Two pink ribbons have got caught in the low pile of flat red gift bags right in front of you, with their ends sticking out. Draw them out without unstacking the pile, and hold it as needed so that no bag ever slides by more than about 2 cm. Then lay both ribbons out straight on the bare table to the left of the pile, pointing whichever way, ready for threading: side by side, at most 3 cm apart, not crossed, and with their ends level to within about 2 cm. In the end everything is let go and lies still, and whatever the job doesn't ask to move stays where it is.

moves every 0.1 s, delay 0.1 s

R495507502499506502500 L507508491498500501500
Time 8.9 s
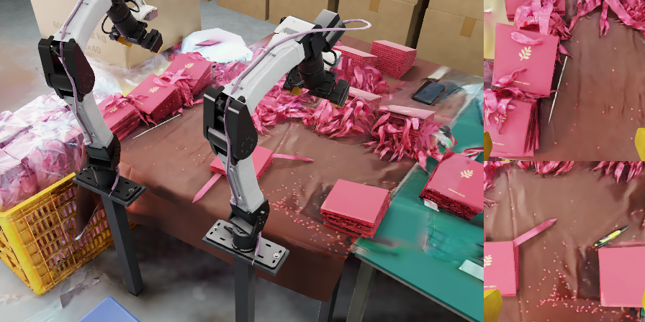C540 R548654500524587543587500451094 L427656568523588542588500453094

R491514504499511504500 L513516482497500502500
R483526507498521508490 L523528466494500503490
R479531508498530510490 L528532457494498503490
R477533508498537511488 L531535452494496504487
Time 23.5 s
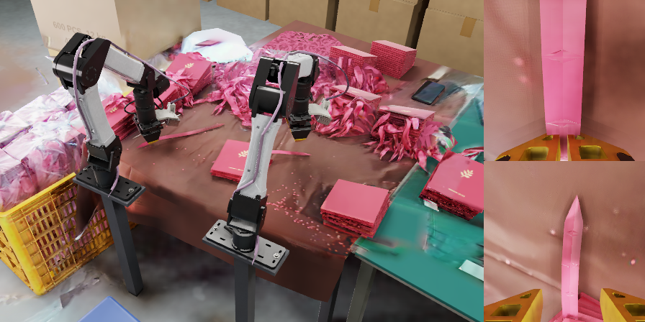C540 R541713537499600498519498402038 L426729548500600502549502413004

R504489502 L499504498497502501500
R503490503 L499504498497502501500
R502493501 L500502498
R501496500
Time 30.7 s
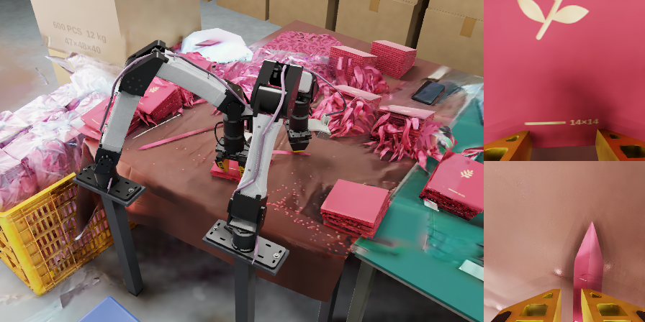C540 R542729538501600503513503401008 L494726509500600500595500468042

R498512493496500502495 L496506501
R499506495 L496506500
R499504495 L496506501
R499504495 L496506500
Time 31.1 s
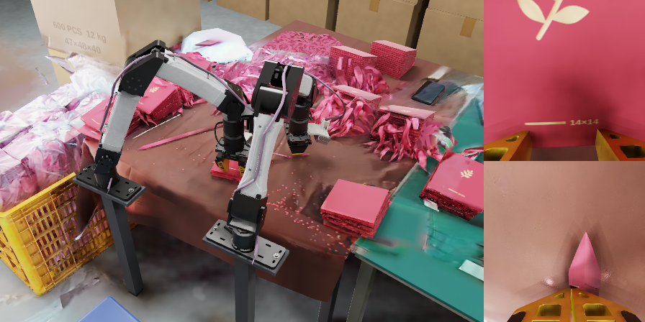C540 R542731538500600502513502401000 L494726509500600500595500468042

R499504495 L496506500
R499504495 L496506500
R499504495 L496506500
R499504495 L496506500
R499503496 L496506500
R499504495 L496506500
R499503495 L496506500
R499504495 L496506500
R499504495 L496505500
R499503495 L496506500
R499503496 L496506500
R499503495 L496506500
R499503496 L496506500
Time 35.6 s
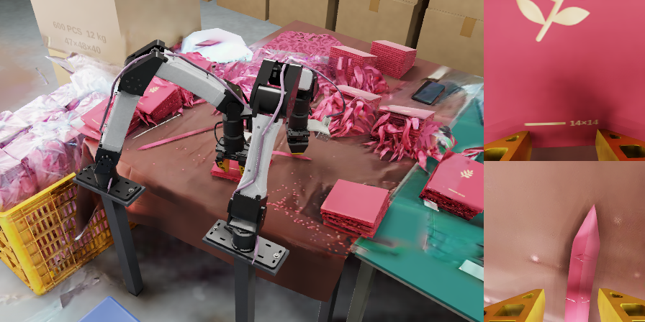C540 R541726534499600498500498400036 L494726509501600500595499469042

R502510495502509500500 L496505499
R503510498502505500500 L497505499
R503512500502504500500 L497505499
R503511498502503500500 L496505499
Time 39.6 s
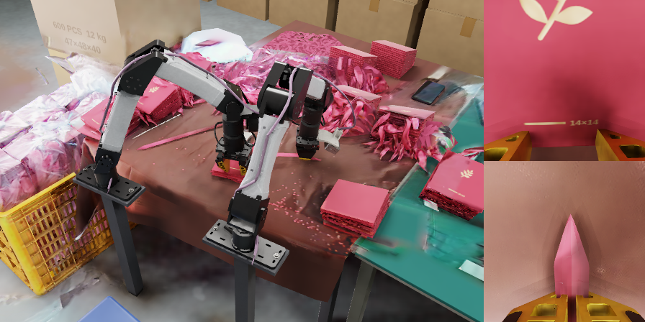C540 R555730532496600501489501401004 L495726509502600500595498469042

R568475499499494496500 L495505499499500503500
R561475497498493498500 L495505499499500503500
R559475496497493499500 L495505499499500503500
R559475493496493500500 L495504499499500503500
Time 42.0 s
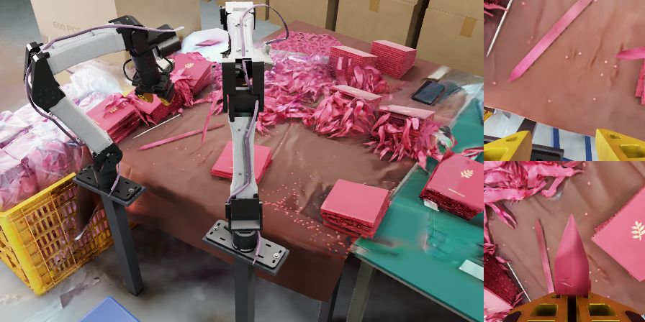C540 R490674548496596526536526411004 L434678536508595530597499475042

R422499504504497505500 L423459507516499498500
R421502507504497506500 L427457505516501498500
R421502508504497506500 L443459502516505497500
R421501507504497506500 L460462502517512498500
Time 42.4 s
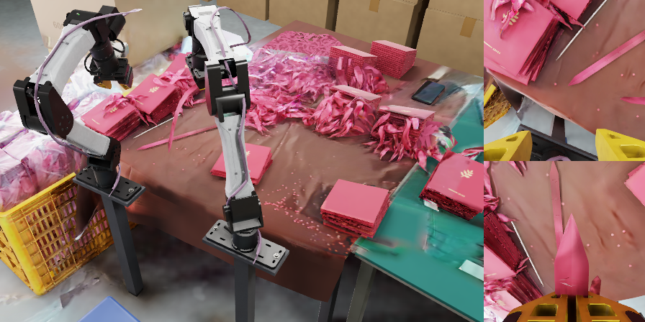C540 R464678550490596526542528413004 L404669541500591540600500501042

R432498505504498506500 L489471502515519500500
R444496503503498505500 L507476503513521501500
R470493500502500503500 L516479503512520501500
R488489498 L512480502512513501500
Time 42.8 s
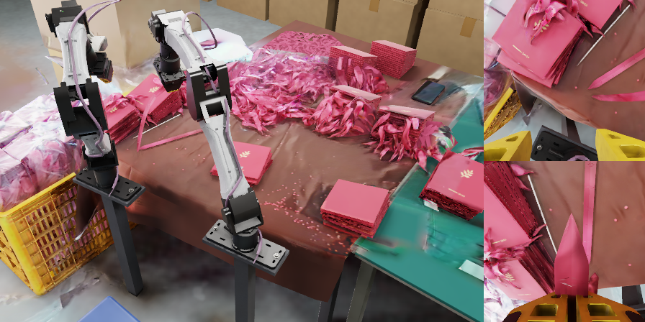C540 R442682553484595528545532417004 L399667541506590543599498490042

R500489495 L509480502512508501500
R502487496 L507480502511506502500
R502488497 L505483501510504502500
R502489498 L503489501507502501500
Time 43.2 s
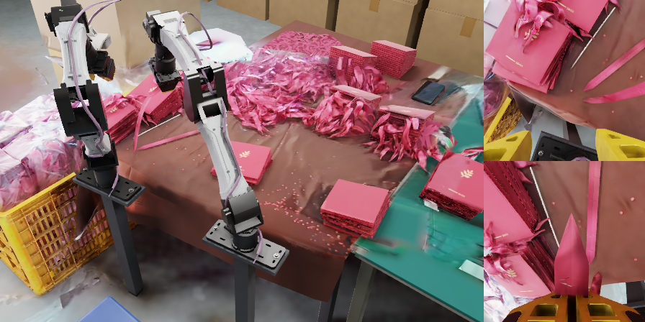C540 R442681552484595527544531416004 L401664541508587548599500485042

R501490498 L502494502504501500500
R501492499 L500498503
R501494499 L499498503
R501497500 L498499503
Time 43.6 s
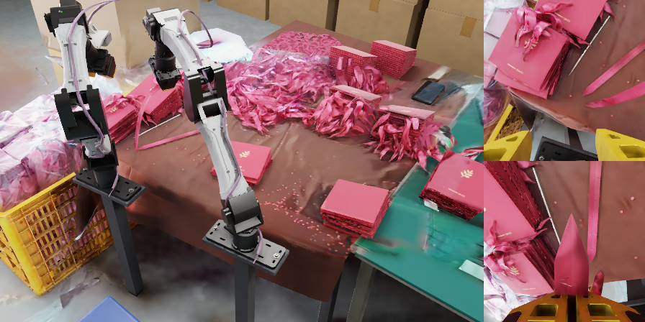C540 R442679552484595528544532416004 L401662541509586551599500484042

R501498500 L499500502
hold
hold
hold
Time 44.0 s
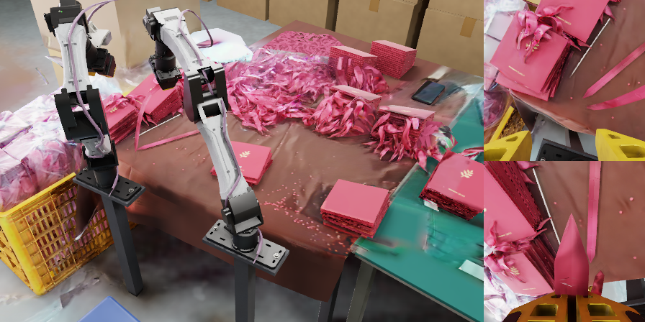C540 R442679552484595528544532416004 L401662541508585552599500484042

hold
R497500502502500502500
R494501503504500503500
R497505504504500503500
R500502507505500503500
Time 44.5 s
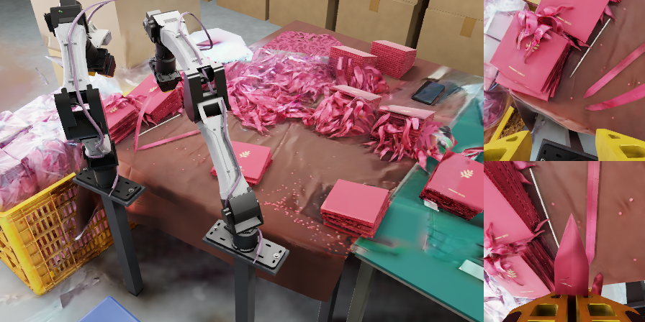C540 R442683552485595527544531415004 L401662541508585551599500484042

R507499511505500503500
R512500514505500503500
R521504516504500503500
R525507517503499503500
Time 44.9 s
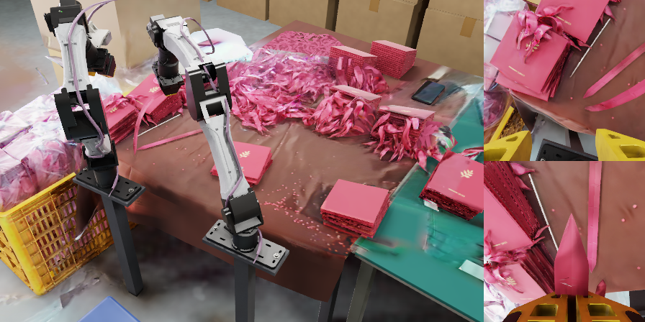C540 R446687555485595529542532415004 L401662541508585551599500484042

R529514519503497503500
R531520522504496503500
R535533523499496500500
R537541526494495497500
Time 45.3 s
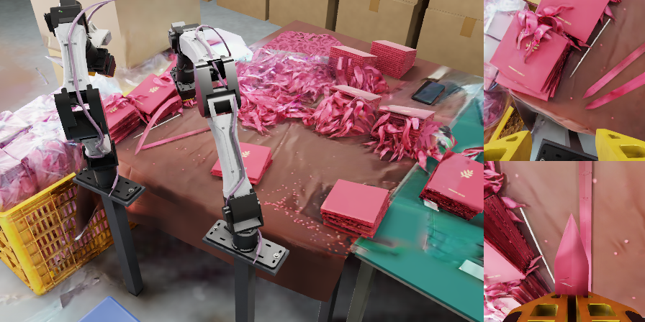C540 R459695560486595527540531414004 L401662541508585551599500484042

R534551525489495494500
R531568520483494491500
R526573509479494489500
R524567501478495488500
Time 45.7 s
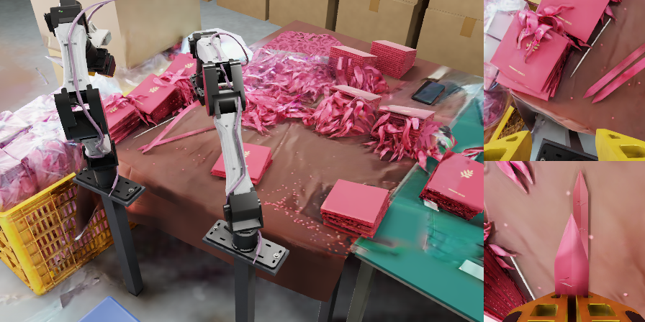C540 R471711570492598518542519411004 L401662541508585551599500484042

R518550496484496491500
R514538491488496494500
R512530487491497496500
R509530492494497498500
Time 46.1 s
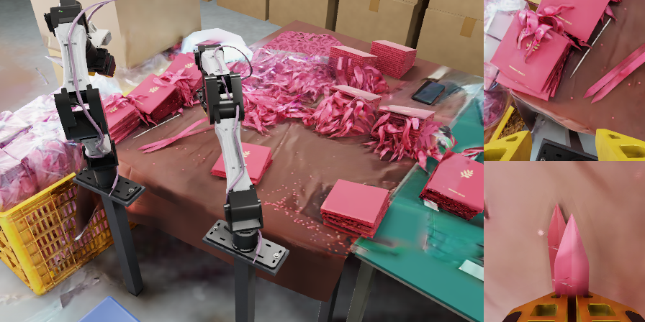C540 R475723571498600507545507411004 L401662541508585551599500484042

R507527494495498498500
R504516498497498499500
R502510500
R501510498
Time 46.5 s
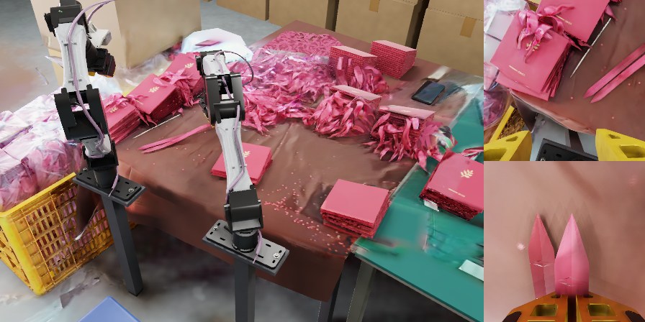C540 R476727569499600504546505411004 L401662541508586551599500484042

R501510498
R502511497
R502510497
R501507497
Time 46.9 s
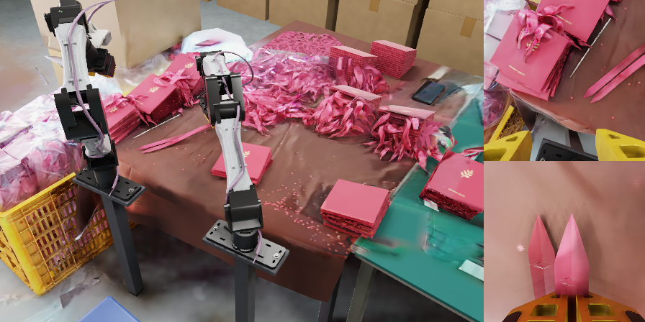C540 R476728569499600503547504412004 L401662541508586551599500484042

R501504498
R501502499
hold
hold
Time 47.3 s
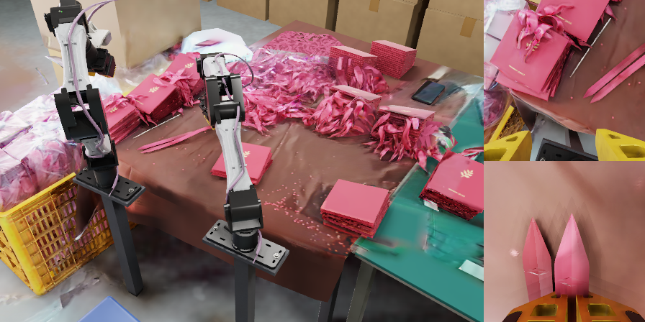C540 R476730569499600502547502412004 L401662541508586551599500484042

hold
R500498499
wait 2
R500499499500501500514
R500499499500501500512
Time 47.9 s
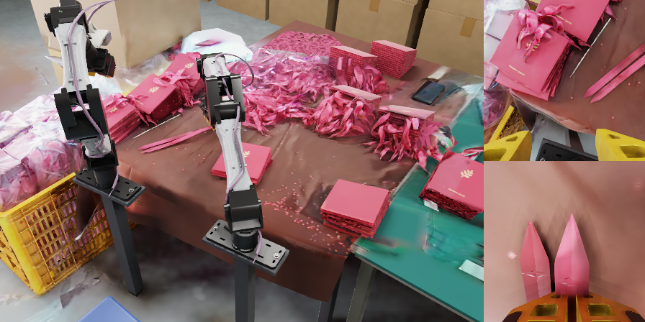C540 R476730569499600502547502412007 L401662541508586551599500484042

R500499499500500500508
hold
hold
hold
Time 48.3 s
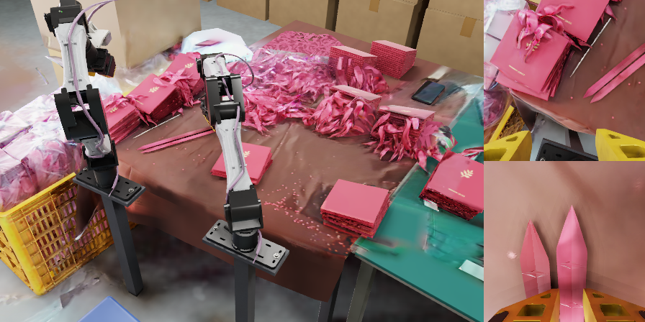C540 R477730569499600502547502412015 L401662541508586551599500484042

R499485500503500501500
R499470501505501502500
R499447497508500502506
R499423494511500503506
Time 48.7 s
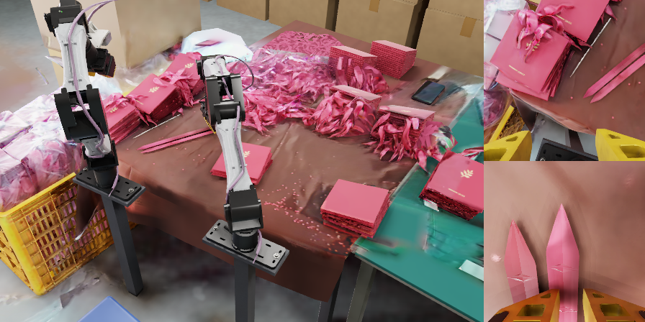C540 R477726567499600502547502412019 L401662541508586551599500484042

R501412482509500503516
R502413473507500502513
R503432470502501501513
R503450470499501500507
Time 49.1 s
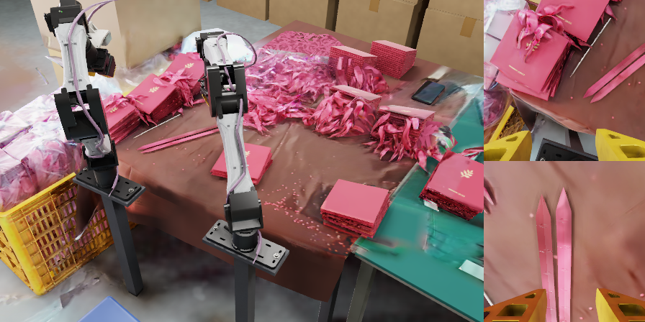C540 R478702562497599511547511412036 L401662541508586551599500484042

R501472479
R498483488
R497485495
R496485498503500501500
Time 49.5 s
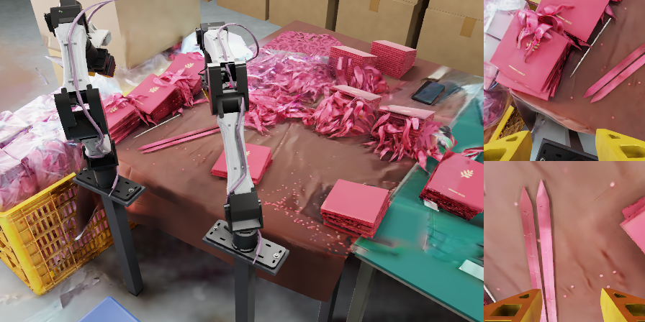C540 R479699557498600506546506411039 L401662541508586551599500484042

R495485500504500501500
R495485500504500501500
R496485501504500501500
R498487501504500501500
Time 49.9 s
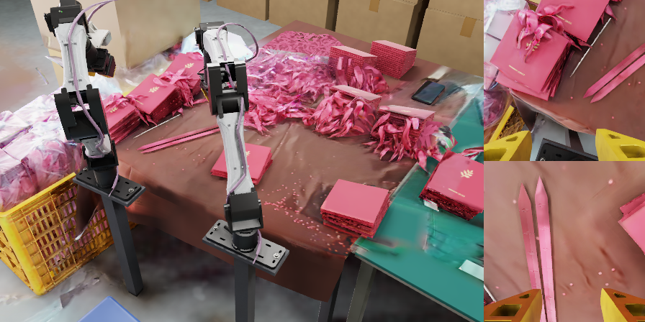C540 R478698557498600507546507412039 L401662541508586551599500484042

R500492501
R500498501
R500504501
R500506501
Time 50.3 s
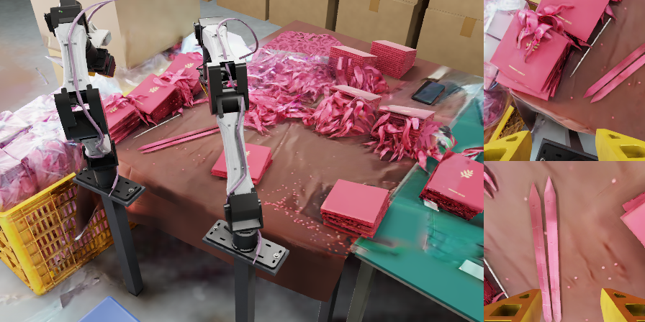C540 R478694557497599510546511412039 L401662541508586551599500484042

R500506501
R500506501
R500506501
R500506500
R500506500
R500505500
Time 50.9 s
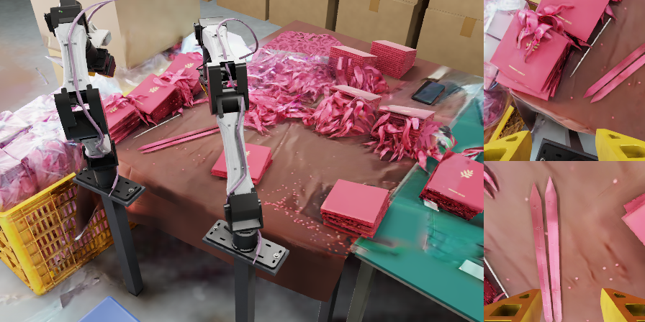C540 R478695557497599510546510412039 L401662541508586551599500484042

R500503500
R500503500
R500503500
R500503500
R500503500
R500503500
R500503500
R500503500
R500502500
hold
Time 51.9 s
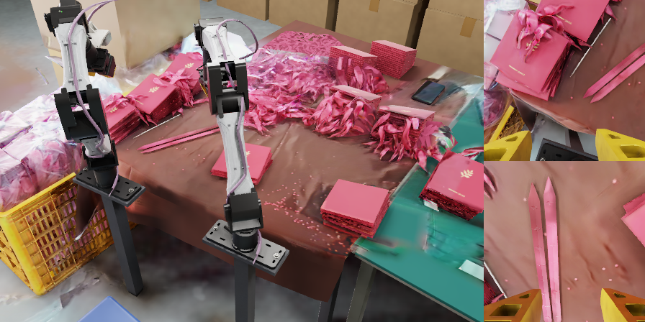C540 R478695557497599510546510412039 L401662541508586551599500484042

hold
hold
hold
hold
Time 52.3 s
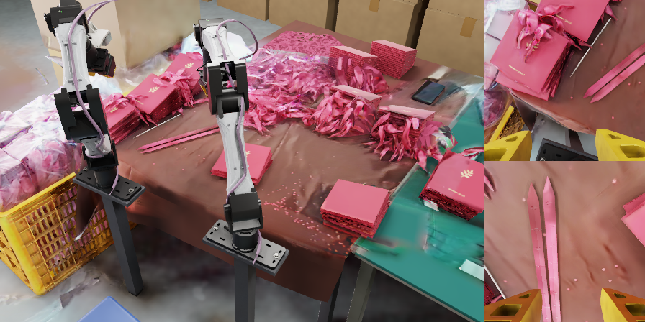C540 R478695557497600510546510412039 L401662541508586551599500484042

done
